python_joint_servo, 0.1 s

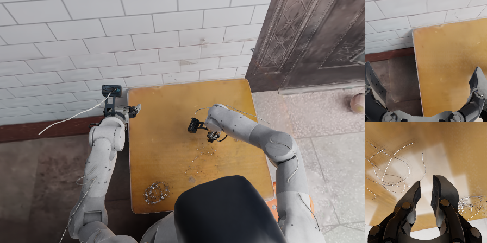R joints -8 -76 -32 -56 2 -15 61, 493 -121 41, 0 -1 -100, 87 -49 1, 15. L joints 62 -61 -78 -112 58 15 -76, 560 251 358, 81 -11 -58, -14 -99 0, 126. Camera 45 56 1300, 40 -3 -91, -10 -99 -2
right.servo_j([-0.139, -1.330, -0.558, -0.977, 0.039, -0.262, 1.063])
right.gripper.move(0.015)
left.servo_j([1.084, -1.070, -1.357, -1.949, 1.008, 0.257, -1.330])
left.gripper.move(0.126)

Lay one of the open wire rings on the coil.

right.servo_j([-0.140, -1.331, -0.555, -0.981, 0.041, -0.259, 1.065])
